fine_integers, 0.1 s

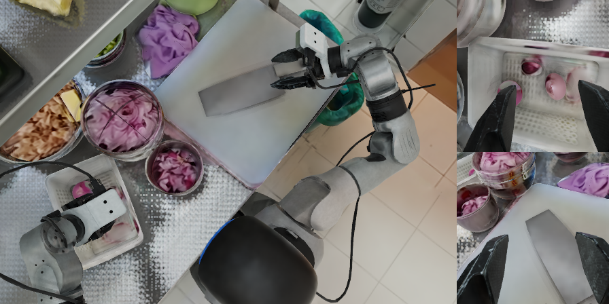R 200 -320 181, 71 55 -44, 52 -83 -20, 54. L 302 106 140, 9 -38 -92, -91 35 -24, 47. Camera 75 -4 870, 14 -18 -97, -79 -62 0
20002,-31957,18097,-22857,-5052,-13141,5409,30241,10572,13982,16226,-24628,5721,4742

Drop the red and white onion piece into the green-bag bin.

19999,-31957,18093,-22856,-5051,-13142,5370,31281,14114,10877,19059,-22321,4186,4823
